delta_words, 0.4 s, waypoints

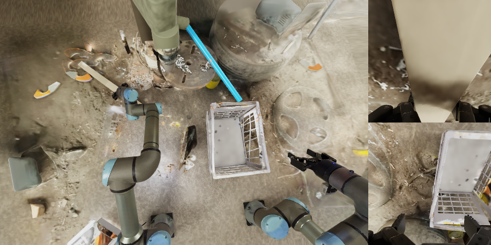R 542 677 13, -7 87 49, -99 0 -14, 87. L -427 1090 466, -56 72 40, -58 0 -82, 50. Camera 1113, 5 98 21, 100 -6 0

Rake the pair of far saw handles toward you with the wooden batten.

L right 7 up 10 near 3 tipaway 0 close 41
